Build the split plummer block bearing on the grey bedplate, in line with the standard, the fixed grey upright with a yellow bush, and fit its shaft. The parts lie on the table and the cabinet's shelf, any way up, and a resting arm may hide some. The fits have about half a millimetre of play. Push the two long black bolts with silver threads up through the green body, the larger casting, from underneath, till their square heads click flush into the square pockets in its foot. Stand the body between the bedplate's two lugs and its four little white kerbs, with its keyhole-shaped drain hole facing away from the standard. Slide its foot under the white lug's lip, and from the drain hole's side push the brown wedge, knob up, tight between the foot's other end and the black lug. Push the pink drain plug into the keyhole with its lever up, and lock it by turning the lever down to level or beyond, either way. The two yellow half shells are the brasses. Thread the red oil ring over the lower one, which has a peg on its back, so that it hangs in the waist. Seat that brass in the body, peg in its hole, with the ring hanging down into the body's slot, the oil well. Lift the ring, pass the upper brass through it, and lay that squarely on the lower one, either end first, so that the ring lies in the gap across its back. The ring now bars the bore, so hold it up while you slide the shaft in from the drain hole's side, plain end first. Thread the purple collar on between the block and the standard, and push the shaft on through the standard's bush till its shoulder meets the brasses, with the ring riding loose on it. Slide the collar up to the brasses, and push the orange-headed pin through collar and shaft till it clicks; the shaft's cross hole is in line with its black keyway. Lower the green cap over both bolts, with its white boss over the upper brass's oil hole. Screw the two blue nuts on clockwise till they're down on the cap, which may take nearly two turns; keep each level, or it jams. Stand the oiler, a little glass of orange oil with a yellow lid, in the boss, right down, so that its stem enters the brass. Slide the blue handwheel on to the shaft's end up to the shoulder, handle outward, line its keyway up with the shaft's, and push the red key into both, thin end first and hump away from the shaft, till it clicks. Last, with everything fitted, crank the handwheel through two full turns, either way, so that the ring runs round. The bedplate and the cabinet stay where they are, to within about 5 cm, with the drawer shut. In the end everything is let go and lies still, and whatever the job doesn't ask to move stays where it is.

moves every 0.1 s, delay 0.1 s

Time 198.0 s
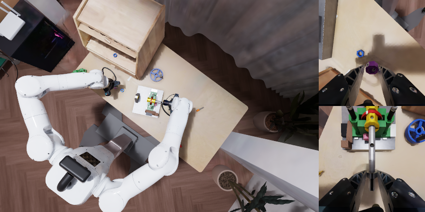C587 R523799266483598504523500597026e507697198 L421814303513599506401514492032e348708281

L497504506508505504490
L497504504506505503490
L496504510510505504490
L497504507509505505490
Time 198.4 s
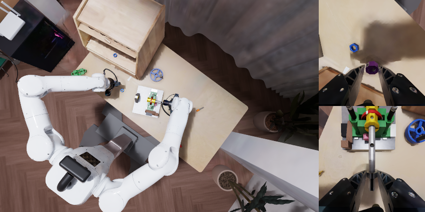C587 R523799266483598504523500597026e507697198 L420816308508597521400508502032e351707281

L498503502504503503490
L498502503504503502490
L498502506506503503490
L498503505506503503490
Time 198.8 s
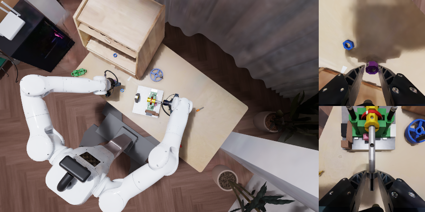C587 R523799266483598504523500597026e507697198 L419816310505596529400504507032e353707282

L498503505506504503490
L496504504505504503490
L498503501503502502490
L498502499
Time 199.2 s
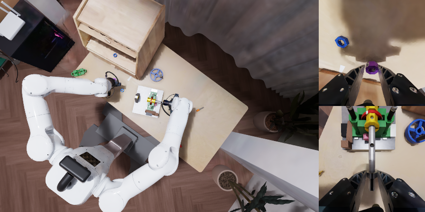C587 R523799266483598504523500597026e507697198 L419817312504594535401501510032e354707282

L499501498
L499501499
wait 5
L500503500500501500490
L500506500500502499490
L499506500
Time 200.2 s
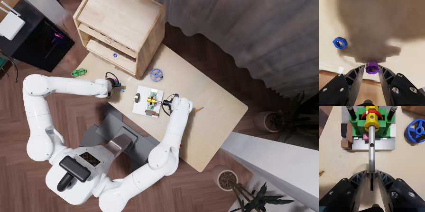C587 R523799266483598504523500597026e507697198 L419818312505594535401501512032e355708282

L498504500
L499504501
L499502501
hold
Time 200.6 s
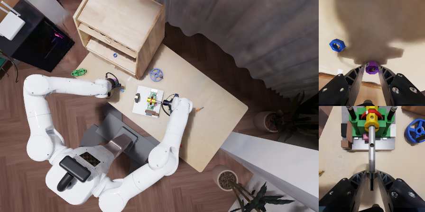C587 R523799266483598504523500597026e507697198 L418820311505594534401501513032e355709282

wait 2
L500500501500500500514
L500500501500500500510
L500500501500500500507
hold
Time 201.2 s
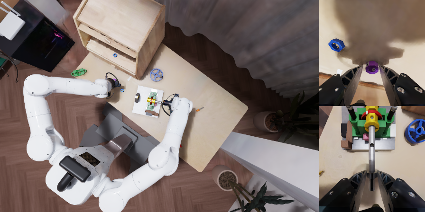C587 R523799266483598504523500597026e507697198 L418820312505594535401501512041e354708282

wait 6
L500489496500500500505
L499478492500500500505
L498480491496495496500
L498486493492490493500
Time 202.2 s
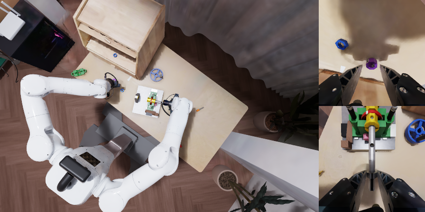C587 R523799266483598504523500597026e507697198 L417813309506595531400504507045e350706281

L498492499491488492500
L499496501490487492500
L497499503490486492500
L497499503490486492500
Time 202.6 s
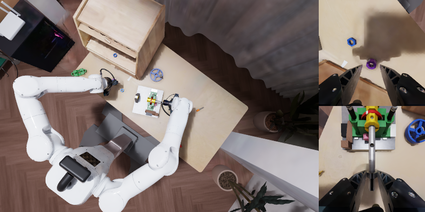C587 R523799266483598504523500597026e507697198 L417812309512597520402514490045e345706279

L496500503490487492500
L496500503491487492500
L496500503490486492500
L497500502490486492500
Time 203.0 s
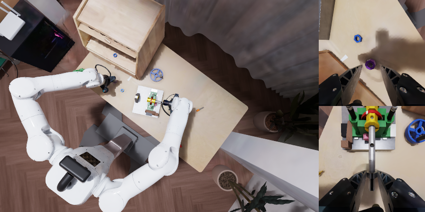C587 R523799266483598504523500597026e507697198 L416812309522597506409523465045e340708277

L496500504491486492500
L496500503490487492500
L495500503490487492500
L496500504490486492500
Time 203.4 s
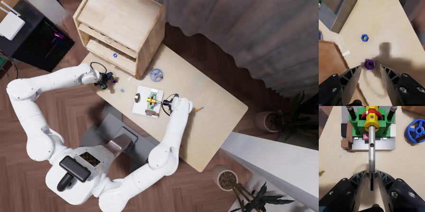C587 R523799266483598504523500597026e507697198 L415812309532595498419526448045e336709276

L496501503490486492500
L496500503491487492500
L495500503490487493500
L495500503490486493500
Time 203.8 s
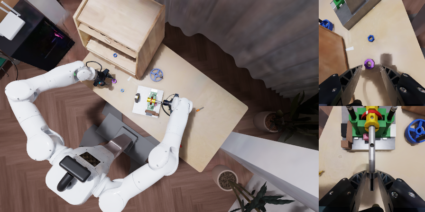C587 R523799266483598504523500597026e507697198 L414812310544589491434525429045e333711274

L495501504490486492500
L495501503490487492500
L495500504490487493500
L496500503490487492500
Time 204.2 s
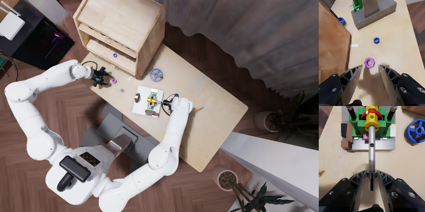C587 R523799266483598504523500597026e507697198 L413812311558581487455519413045e331713272

L495501503490486492500
L494501503490486493500
L495500503491487493500
L496500503490487492500
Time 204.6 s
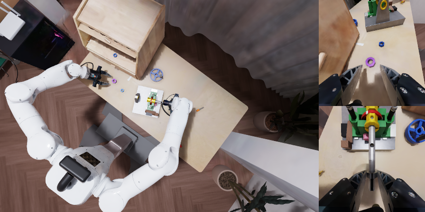C587 R523799266483598504523500597026e507697198 L412812311569571489475509404045e329715271

L495501502490487492500
L494501503490487493500
L496501502494492496500
L498501501
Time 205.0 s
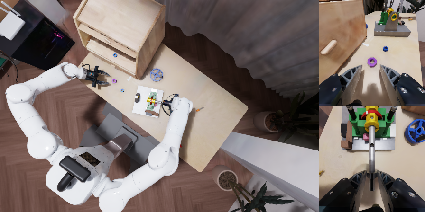C587 R523799266483598504523500597026e507697198 L410812312576564491489500401045e328716270

hold
hold
L502501500501492499500
L504503499501485497500
L505505492500484496500
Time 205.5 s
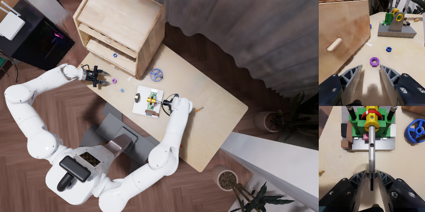C587 R523799266483598504523500597026e507697198 L411813313579562505504502400045e326716268

L505506492500484497500
L505505492500484497500
L506505492500484496500
L505505491500484496500
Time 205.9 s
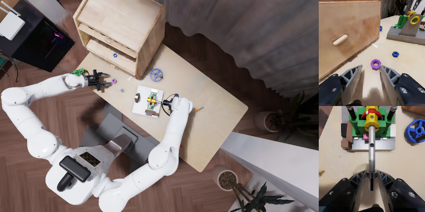C587 R523799266483598504523500597026e507697198 L413814313578558523527503404045e323716266

L505506491500484496500
L506506492500484496500
L507506492499485496500
L509506493499486497500
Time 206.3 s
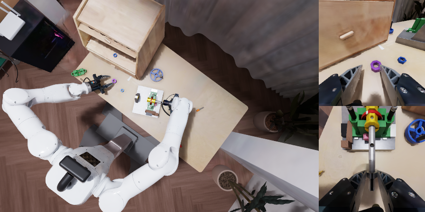C587 R523799266483598504523500597026e507697198 L415816312573553544550502414045e323718266

L508507494500488498500
L508505494500492497500
L506505497499497499500
L506505500
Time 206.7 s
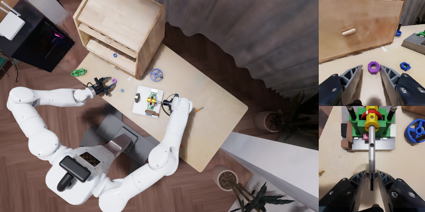C587 R523799266483598504523500597026e507697198 L417818311568551553561500421045e327721268

L506504503500499500500
L506503503
L503502501
hold
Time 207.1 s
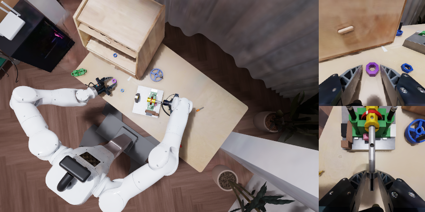C587 R523799266483598504523500597026e507697198 L419819312568551554562501421045e328723269

hold
hold
L501500499500500500460
L501500499500500500460
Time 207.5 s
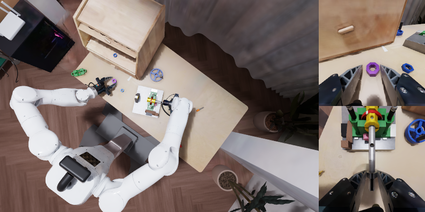C587 R523799266483598504523500597026e507697198 L419819312567551554562501422031e328723269

L501500499500501500469
L501500499500501500469
L500500500500500500469
hold
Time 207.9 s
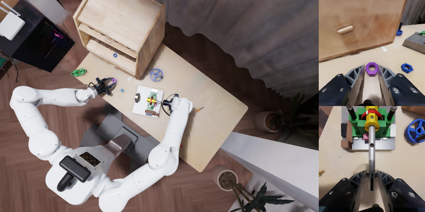C587 R523799266483598504523500597026e507697198 L419819312568551553562500421032e327721268

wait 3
L500488500
L501477500
L506473499505506501490
L510476495509513502490
L509482494510514502490
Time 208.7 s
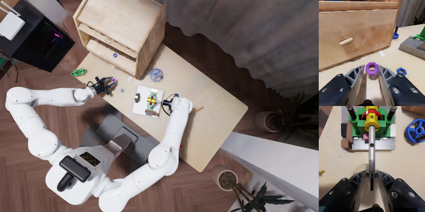C587 R523799266483598504523500597026e507697198 L422810311572549550553507416032e325719267

L508486494510514503490
L509488493510514504490
L510487494511514503490
L510487493510515503490
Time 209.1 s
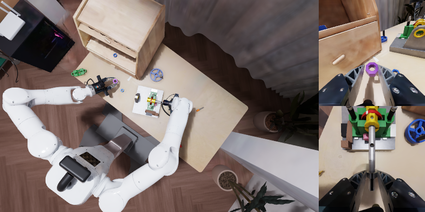C587 R523799266483598504523500597026e507697198 L427803307581544539530525408032e323716266

L508488494510514503490
L507488497511514503490
L508488496511514504490
L508487498511513504490
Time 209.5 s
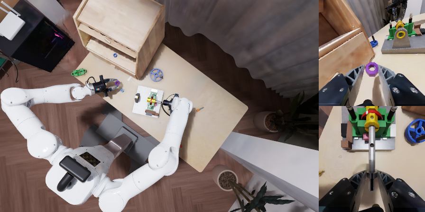C587 R523799266483598504523500597026e507697198 L430800304585544528510539409032e322715266

L509487496510514504490
L508487497511514504490
L508487498511514504490
L508488498511514505490
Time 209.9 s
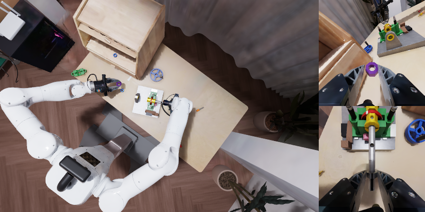C587 R523799266483598504523500597026e507697198 L435794301587546514485554417032e323714266

L508488498511514505490
L509488497511513505490
L509488496511514504490
L510488495511514504490
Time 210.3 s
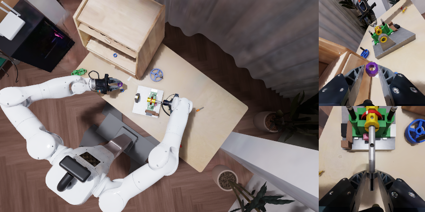C587 R523799266483598504523500597026e507697198 L438790299586551504464565433032e324712267

L509489497511514505490
L509489496511514505490
L509489497511514505490
L509489496511514505490
